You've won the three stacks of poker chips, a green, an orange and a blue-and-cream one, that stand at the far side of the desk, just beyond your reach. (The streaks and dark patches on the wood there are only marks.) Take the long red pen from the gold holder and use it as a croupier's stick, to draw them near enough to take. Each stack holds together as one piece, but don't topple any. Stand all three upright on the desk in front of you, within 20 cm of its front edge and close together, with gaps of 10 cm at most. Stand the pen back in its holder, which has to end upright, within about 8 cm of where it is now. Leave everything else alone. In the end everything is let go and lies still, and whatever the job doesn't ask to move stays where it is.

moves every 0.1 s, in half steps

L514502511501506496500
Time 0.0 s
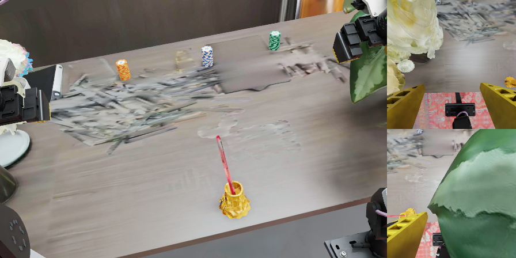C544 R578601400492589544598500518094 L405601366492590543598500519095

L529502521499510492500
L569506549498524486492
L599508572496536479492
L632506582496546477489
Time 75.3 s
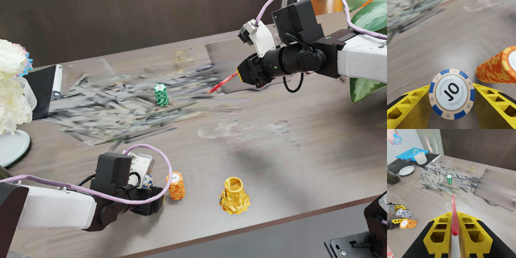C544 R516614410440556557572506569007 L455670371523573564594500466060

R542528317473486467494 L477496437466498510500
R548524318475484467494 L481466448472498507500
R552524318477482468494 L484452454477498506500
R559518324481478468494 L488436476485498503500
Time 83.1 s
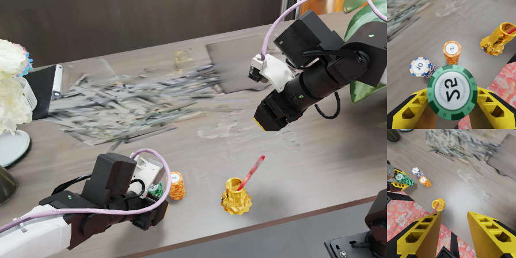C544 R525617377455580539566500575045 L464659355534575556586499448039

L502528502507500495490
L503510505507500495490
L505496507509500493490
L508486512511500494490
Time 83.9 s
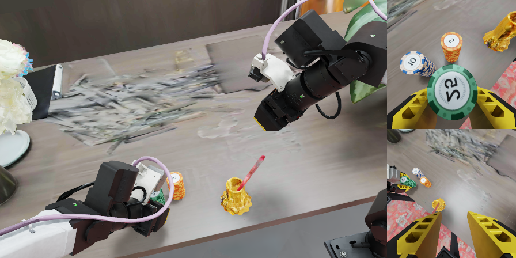C544 R525616377455580539566500575045 L464662355535575556586499448039

L505488507509500495490
L503492505505500497490
hold
hold
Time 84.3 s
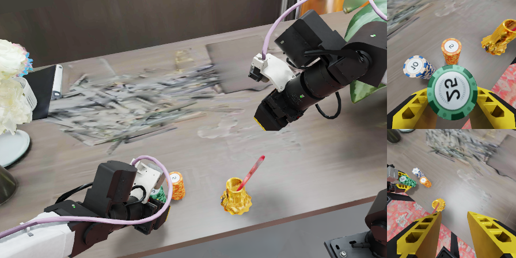C544 R525617377455580539566500575045 L464661356536573558585499448039

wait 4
L504498511507500497490
L512494522516500493490
L512508522516500491490
L513520520514500492490
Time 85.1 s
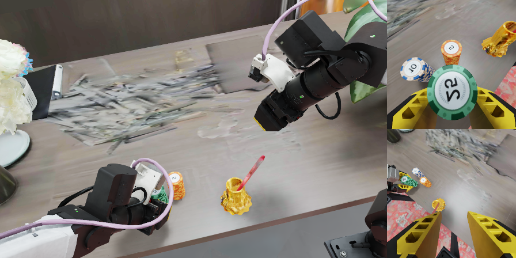C544 R525617377455580539566500575045 L465663357538570561585499448039

L508530514507500495490
L505532507504500499490
L503524505502500498490
L502520502500500500490
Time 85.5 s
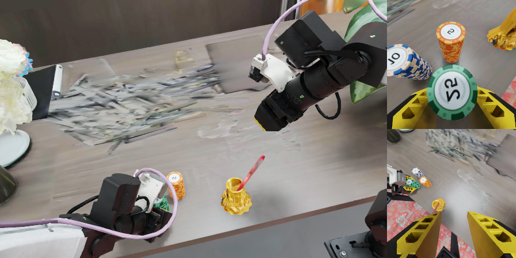C544 R525617377455580539566500575045 L464670356537571560585499448039

L500516502
L498518500498500502490
L496516497
L497512495495500503490
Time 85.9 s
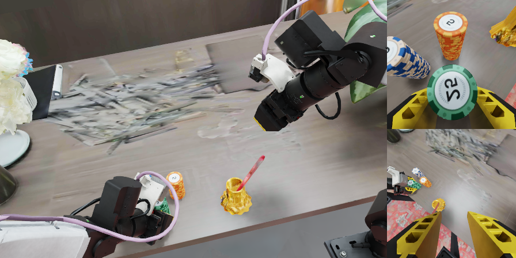C544 R525617377455580539566500575045 L464672356537572559585499448039

L497508495497500504522
L497508495495500503522
L497510495495500503520
L495514493493500505500
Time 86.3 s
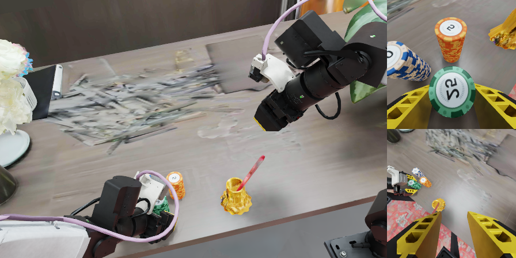C544 R525617377455580539566500575045 L465671357538570561585499448060

L493514491493500505500
L492516488491500505500
L491522484489500506500
L489524482488500508500
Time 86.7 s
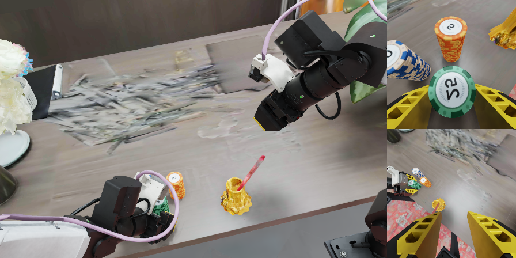C544 R525617377455580539566500575045 L465672356537571560585499448060

L482528473482500511500
L478528464479500515500
L473512457477500514500
L471496454477500514500
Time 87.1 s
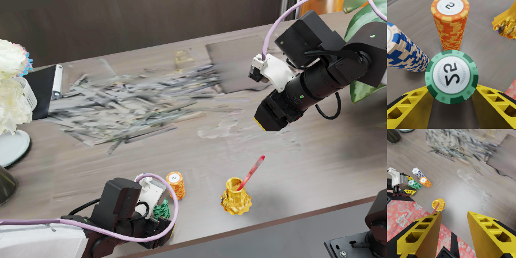C544 R525617377455580539566500575045 L462673353534576555586499448060

L475476459480500513500
L478462464482500511500
L478450464484500509500
L476446461484500509500
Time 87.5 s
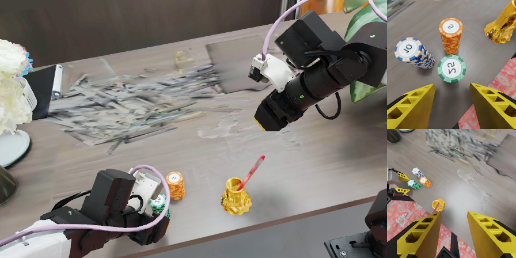C544 R525617377455580539566500575045 L461663350534577554586499448060

L476430461484500509500
L478418464484500509500
L483400471491500505515
L488390478498500502515
